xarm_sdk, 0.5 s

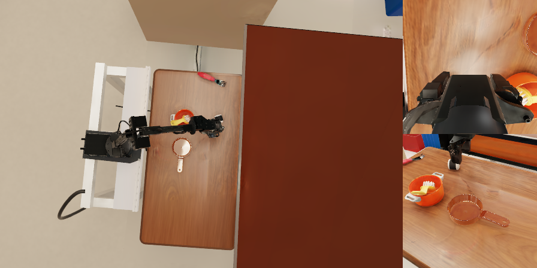R 365 85 81, 2 -1 -100, -99 -14 -2, 55. Camera 328 -37 1300, 0 8 -100, 100 6 0
arm.set_servo_cartesian([364.6, 85.2, 81.4, -178.8, -0.6, -81.8])
arm.set_gripper_position(837)

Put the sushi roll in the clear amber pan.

arm.set_servo_cartesian([387.8, 125.9, 73.9, -179.8, -0.3, -77.6])
arm.set_gripper_position(849)
